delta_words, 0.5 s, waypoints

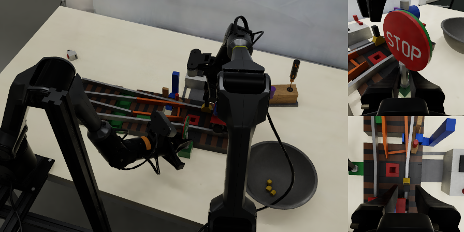R 96 843 762, -27 96 7, 23 0 97, 28. L 29 895 635, 79 38 48, 51 1 -86, 14. Camera 960, 0 78 63, 100 0 0

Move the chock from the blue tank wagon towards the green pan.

R down 26 near 1 cw 1 close 6 L left 19 up 16 near 13 tipaway 0 open 10
